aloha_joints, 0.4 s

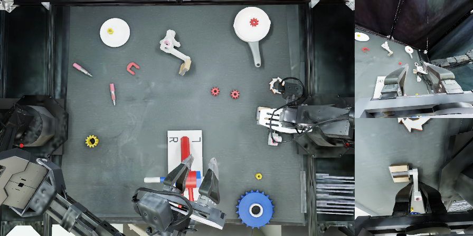R joints -8 -19 66 6 44 89, -3 -309 13, -7 -2 -100, -18 -98 4, 11. L joints -31 34 -43 72 102 -124, -80 -47 324, 88 -35 -31, -11 -81 58, 44. Camera -21 -3 832, 6 1 -100, 0 -100 -1
[-0.545, 0.596, -0.755, 1.263, 1.783, -2.157, 0.71, -0.133, -0.326, 1.153, 0.113, 0.760, 1.549, 0.18]

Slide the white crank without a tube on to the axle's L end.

[-0.545, 0.596, -0.755, 1.263, 1.783, -2.157, 0.72, -0.127, -0.373, 1.136, 0.107, 0.820, 1.558, 0.00]
